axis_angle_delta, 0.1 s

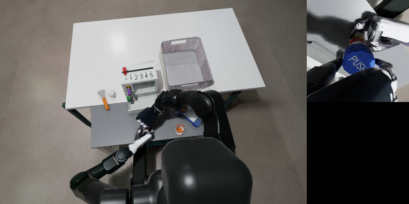R 358 97 112, 12 13 -99, -72 69 0, 60, tips -15 71 175, -16 146 184, -23 96 122, -42 99 120, -60 102 115. L 360 98 34, 98 -10 -15, -10 -100 -1, 44, tips -4 91 170, -6 152 180, 4 105 117, 24 109 118, 42 111 116. Camera 63 58 1043, 40 -1 -91, -8 -100 -2

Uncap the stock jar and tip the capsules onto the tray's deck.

right position: 0.1 -0.1 0.3; rotation: 0.74 -0.68 0.04 0.6; gripper: 1.6; index: 0.0 0.0 0.0
left gripper: 0.0; thumb: 0.0 0.0 0.0; index: 0.0 0.0 0.0
